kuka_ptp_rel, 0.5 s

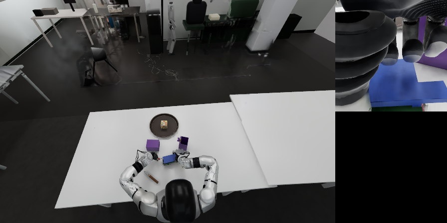R joints -72 -38 89 -18 46 67 -23, 309 -19 53, -10 23 -97, -99 -14 7, 51, tips -10 -72 134, -11 -135 132, 4 -79 86, 19 -84 84, 33 -87 74. L joints -56 55 -72 -3 -43 52 -9, 311 112 39, -31 -57 -76, 85 19 -49, 13, tips -10 83 132, -12 109 132, -1 79 85, 14 83 83, 28 83 77. Camera -73 42 1062, 64 -2 -77, -6 -100 -2

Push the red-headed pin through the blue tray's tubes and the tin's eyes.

R: PTP_REL {A1 -0.07, A2 -0.59, A3 0.27, A4 0.00, A5 -0.23, A6 -0.85, A7 0.46}
R: GRIP(4.9)
L: PTP_REL {A1 -0.43, A2 -1.54, A3 0.00, A4 0.70, A5 -0.33, A6 0.79, A7 0.65}
L: GRIP(0.0)
